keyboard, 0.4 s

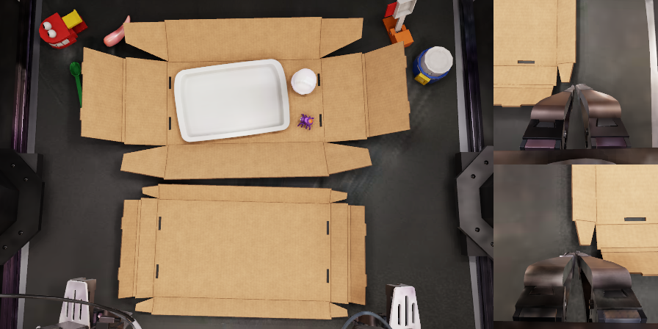R 191 689 -191, -48 88 0, 4 2 100, 0. L -208 685 -183, 48 88 -3, -2 -2 -100, 0. Camera 717, 0 99 12, 100 0 0

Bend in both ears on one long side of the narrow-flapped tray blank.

R> a1 f9 L> f10
